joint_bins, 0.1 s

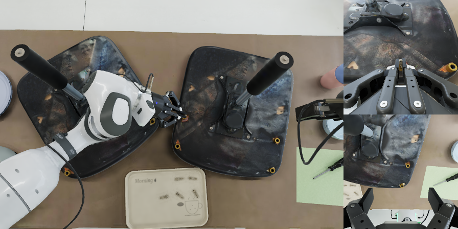R joints 1 -2 5 -93 0 89 6, 530 -345 344, -5 -2 -100, 2 -100 2, 88. L joints 4 34 -40 -100 -40 134 104, 570 -33 95, -15 -76 -64, -98 19 -1, 9. Camera 450 15 874, 15 -1 -99, 1 -100 1

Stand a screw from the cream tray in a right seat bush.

128 128 128 128 128 128 128 255 129 127 128 128 128 128 128 1
